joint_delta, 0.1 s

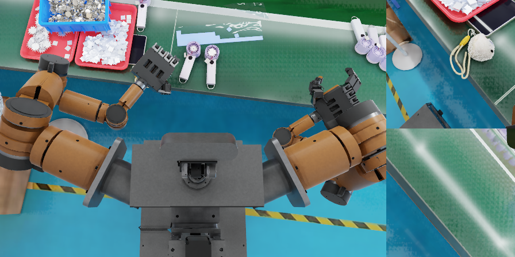R joints 85 -97 57 71 -106 -124 -44, 345 -558 140, 79 -1 -61, -1 100 -3, 91, tips -95 -65 156, -133 -159 151, -109 -180 149, -37 -91 43, -19 -109 35. L joints -125 -71 -4 100 -124 71 -78, 393 127 92, 15 9 -98, 99 -3 15, 40, tips -93 74 149, -107 127 143, -71 132 147, -37 90 43, -19 109 35. Camera -154 20 1358, 23 -1 -97, 0 -100 1

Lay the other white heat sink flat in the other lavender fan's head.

R500500500500500500500499t500500500i500500500m500500500r500500500l500500500 L490504496519484506516499t500500500i500500500m500500500r500500500l500500500
